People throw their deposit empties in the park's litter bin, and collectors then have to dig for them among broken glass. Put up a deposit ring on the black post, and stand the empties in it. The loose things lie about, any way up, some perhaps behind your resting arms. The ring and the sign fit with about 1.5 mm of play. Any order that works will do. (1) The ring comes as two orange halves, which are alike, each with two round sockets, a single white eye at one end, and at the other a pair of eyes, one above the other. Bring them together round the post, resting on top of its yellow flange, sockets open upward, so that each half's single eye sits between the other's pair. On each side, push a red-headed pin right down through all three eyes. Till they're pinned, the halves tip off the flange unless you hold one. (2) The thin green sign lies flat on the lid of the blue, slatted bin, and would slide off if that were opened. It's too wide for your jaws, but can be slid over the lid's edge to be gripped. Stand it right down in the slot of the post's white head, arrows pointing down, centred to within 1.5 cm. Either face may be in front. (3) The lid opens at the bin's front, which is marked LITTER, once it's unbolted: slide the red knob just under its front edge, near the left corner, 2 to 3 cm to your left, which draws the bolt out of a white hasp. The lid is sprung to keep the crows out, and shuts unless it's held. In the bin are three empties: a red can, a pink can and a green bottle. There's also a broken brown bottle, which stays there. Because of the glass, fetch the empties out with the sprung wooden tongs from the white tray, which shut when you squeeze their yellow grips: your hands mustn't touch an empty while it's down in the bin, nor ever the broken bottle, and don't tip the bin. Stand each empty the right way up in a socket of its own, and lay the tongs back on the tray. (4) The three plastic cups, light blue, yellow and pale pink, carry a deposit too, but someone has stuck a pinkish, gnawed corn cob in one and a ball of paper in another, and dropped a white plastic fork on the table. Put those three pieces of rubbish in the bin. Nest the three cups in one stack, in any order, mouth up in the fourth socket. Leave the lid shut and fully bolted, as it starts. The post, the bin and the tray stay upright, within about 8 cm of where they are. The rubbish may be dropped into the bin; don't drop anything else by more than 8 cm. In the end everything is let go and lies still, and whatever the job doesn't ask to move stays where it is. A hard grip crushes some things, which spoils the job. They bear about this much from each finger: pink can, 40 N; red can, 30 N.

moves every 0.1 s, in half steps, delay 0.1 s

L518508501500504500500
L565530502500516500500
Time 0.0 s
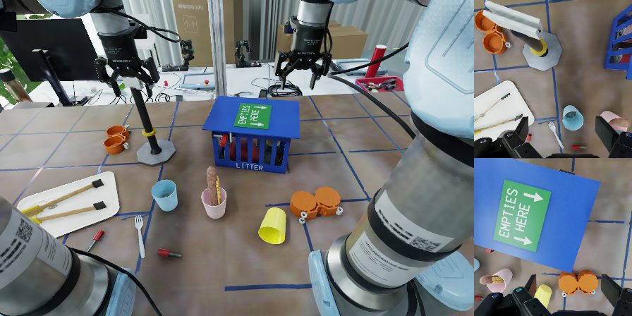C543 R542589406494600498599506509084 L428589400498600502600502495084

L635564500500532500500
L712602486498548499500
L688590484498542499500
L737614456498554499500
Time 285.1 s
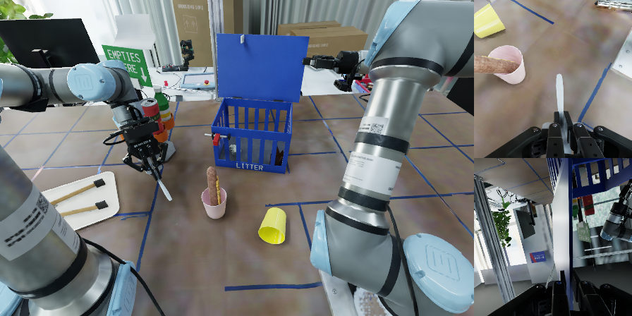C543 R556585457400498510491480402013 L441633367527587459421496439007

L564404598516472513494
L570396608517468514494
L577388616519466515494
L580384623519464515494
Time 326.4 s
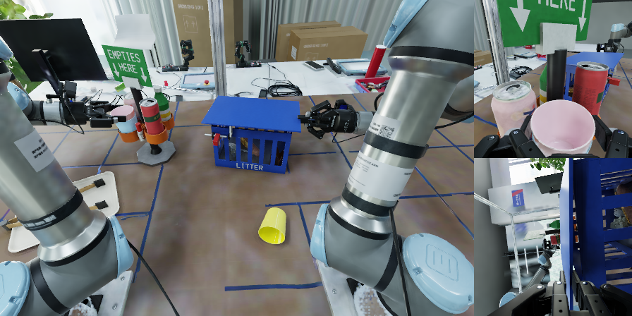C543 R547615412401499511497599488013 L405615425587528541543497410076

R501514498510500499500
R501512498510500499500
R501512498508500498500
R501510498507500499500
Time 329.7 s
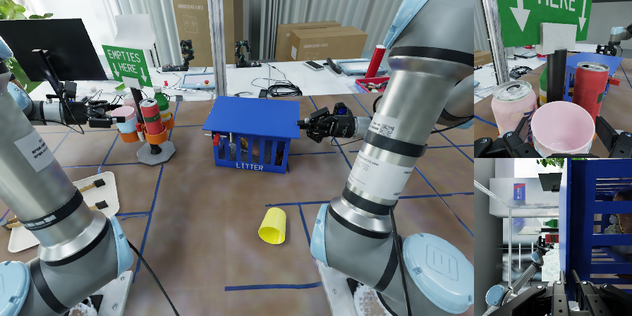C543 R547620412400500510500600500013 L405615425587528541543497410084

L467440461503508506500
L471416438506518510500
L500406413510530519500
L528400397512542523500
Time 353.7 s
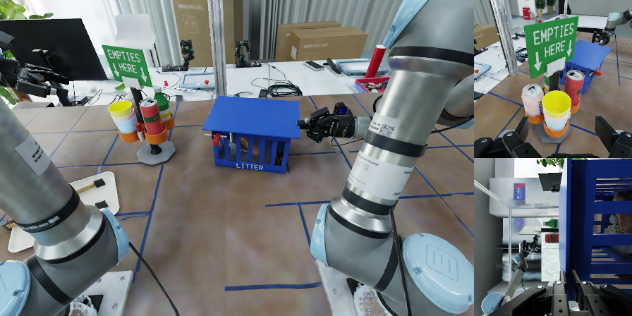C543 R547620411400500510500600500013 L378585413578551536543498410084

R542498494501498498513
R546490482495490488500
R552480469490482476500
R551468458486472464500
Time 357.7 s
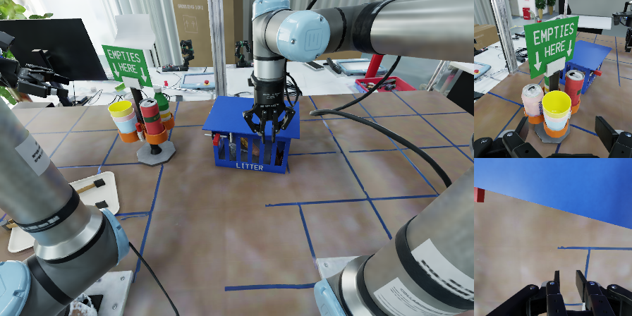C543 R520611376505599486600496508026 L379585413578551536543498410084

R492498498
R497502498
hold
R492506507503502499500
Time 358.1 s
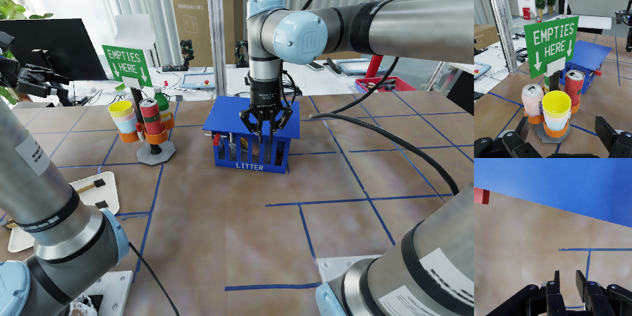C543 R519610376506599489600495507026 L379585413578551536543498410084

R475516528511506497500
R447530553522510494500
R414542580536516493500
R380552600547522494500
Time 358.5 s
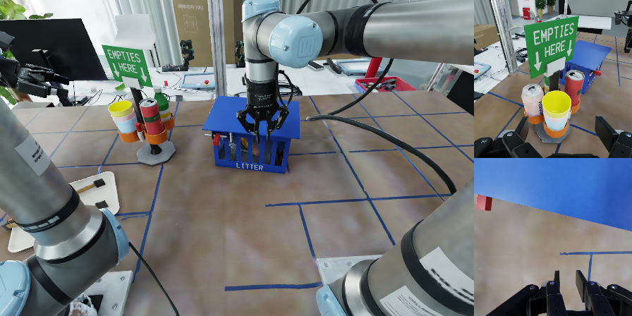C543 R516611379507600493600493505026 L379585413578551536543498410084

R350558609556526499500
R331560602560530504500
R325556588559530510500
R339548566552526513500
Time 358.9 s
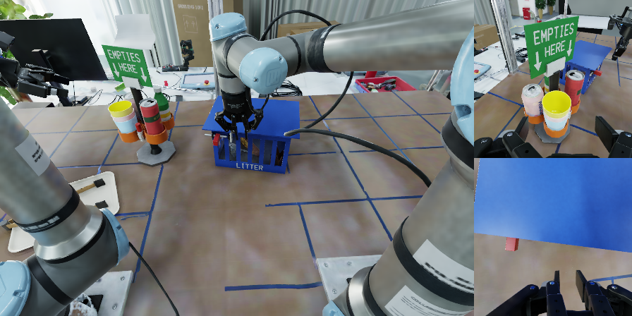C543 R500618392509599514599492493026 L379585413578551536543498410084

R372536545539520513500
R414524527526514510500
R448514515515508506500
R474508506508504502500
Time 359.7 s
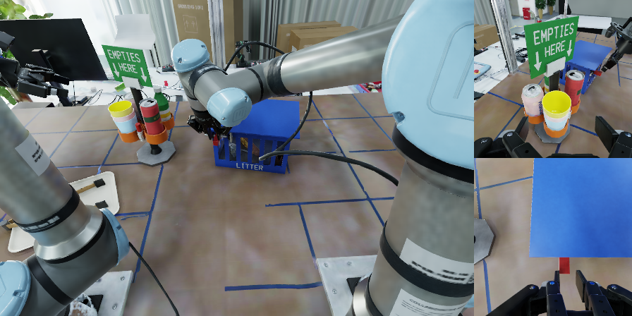C543 R481623399506594534598500482026 L379585413578551536543498410084

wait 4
R501506503
R499514506
R499518506
R500522509
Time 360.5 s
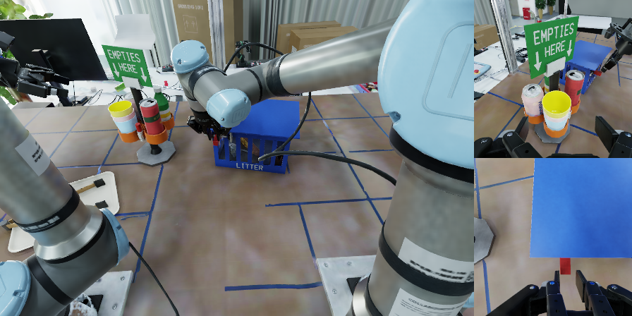C543 R481624399507594534598500482026 L379585413578551536543498410084

R500526509
R500526509
R504528509
R507528508
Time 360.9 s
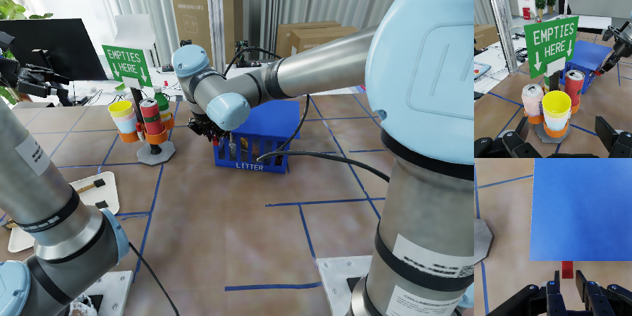C543 R480627400507594534598500482026 L379585413578551536543498410084

R508522507
R512516502
R516510500
R517506498
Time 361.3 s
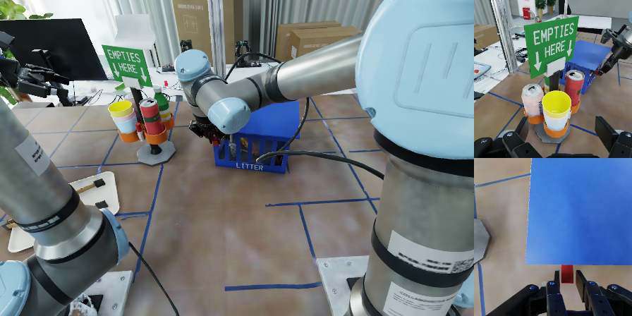C543 R481629401507594534598500482026 L379585413578551536543498410084

R518504496
R518500496
R518500496
R517500498
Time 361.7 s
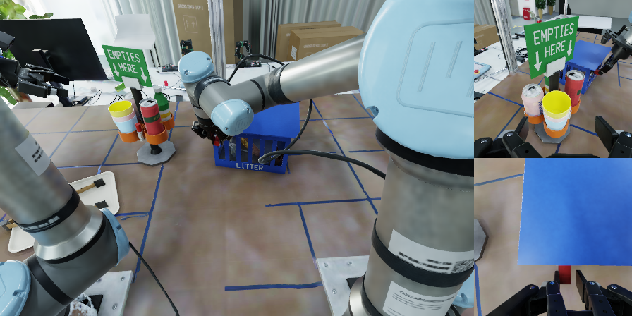C543 R483630401507594534598500482026 L379585413578551536543498410084

R515500497
R515498497
R513498498
R513498498
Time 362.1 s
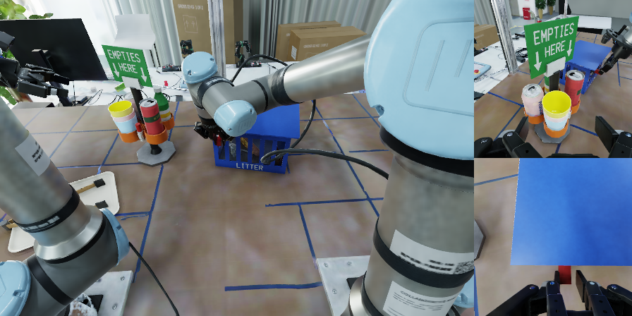C543 R485630400507594534598499482026 L379585413578551536543498410084

R513498498
R510498499
R510500499
R508500498
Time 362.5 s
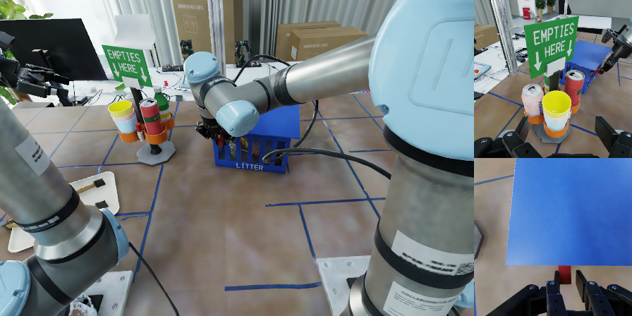C543 R486630400507594534598499482026 L379585413578551536543498410084

R508500498
R508500498
R510498499
R510498499
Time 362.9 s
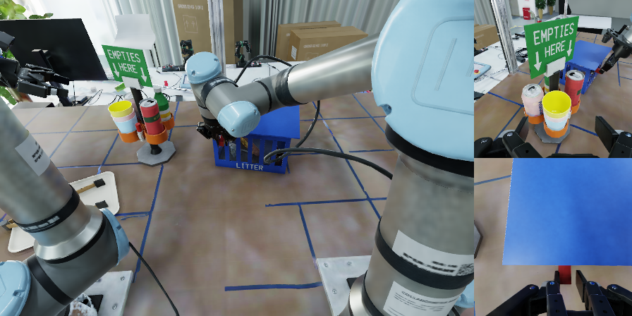C543 R487630400507594534598500482026 L379585413578551536543498410084

R510498499
R510498499
R508498498
R507498499
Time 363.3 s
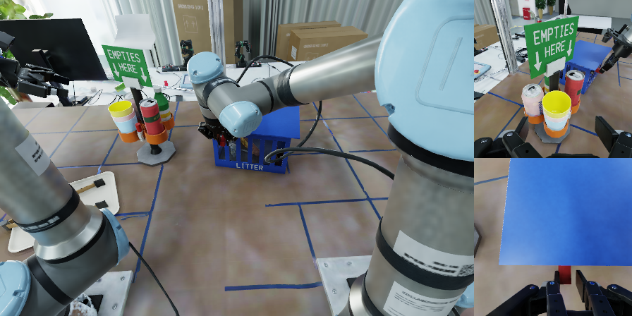C543 R488630400507594534598499482026 L379585413578551536543498410084

R505500498
hold
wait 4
R503486495500500500517
R500474491500500500518
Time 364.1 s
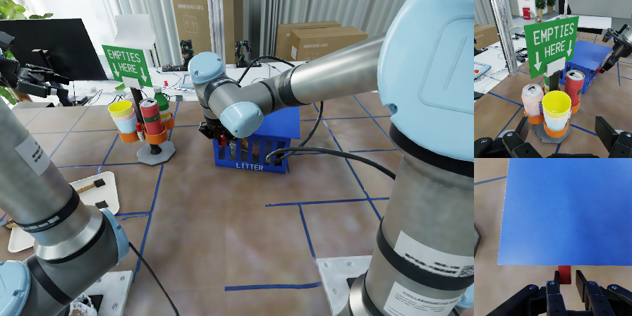C543 R488630400506594534598500482027 L379585413578551536543498410084

R500458484500500500518
R498446483502500501518
R495420472502500501523
R493398464502500501519
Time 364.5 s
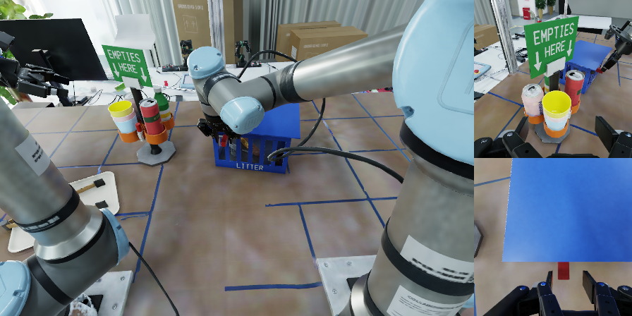C543 R488626398506594534598500482044 L379585413578551536543498410084

R491374454500500500539
R491356447500500500539
R492364449500500500526
R493378455500500500522
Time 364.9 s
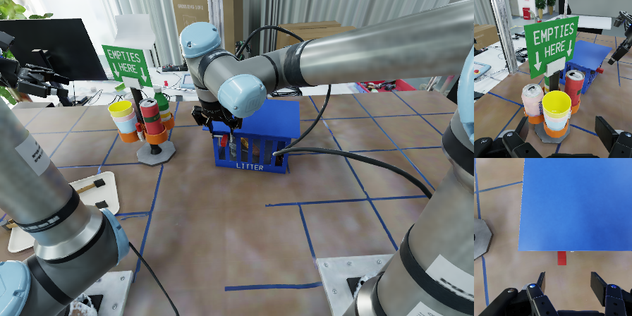C543 R487612393506594534598500482070 L379585413578551536543498410084

R495414468500500500508
R497444480
R500468488
R499482493
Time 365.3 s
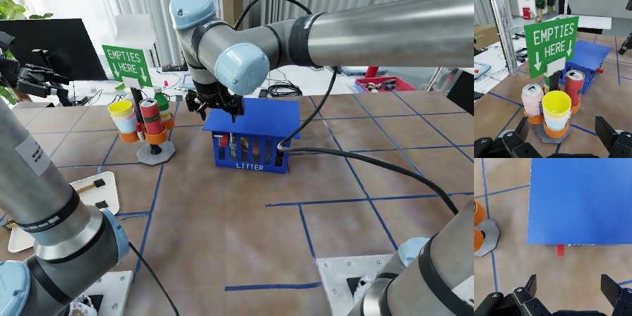C543 R487601389506594534598500482084 L379585413578551536543498410084

R500490496
R501494498
hold
hold
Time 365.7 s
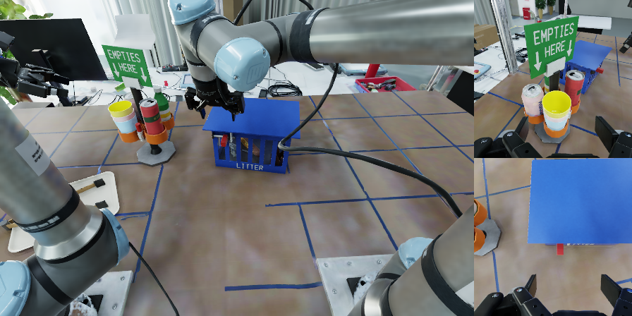C543 R487599389506594534598500482084 L379585413578551536543498410084

hold
hold
hold
hold
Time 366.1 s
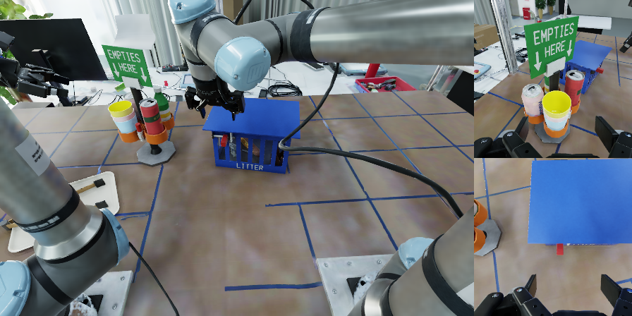C543 R487599389506594534598500482084 L379585413578551536543498410084

hold
hold
hold
hold
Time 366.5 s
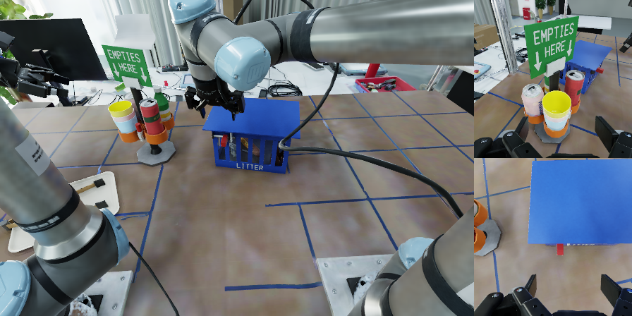C543 R487599389506594534598500482084 L379585413578551536543498410084

hold
hold
hold
hold
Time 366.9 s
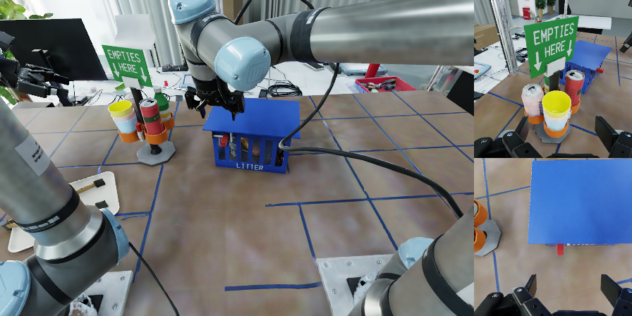C543 R487599389506594534598500482084 L379585413578551536543498410084

done
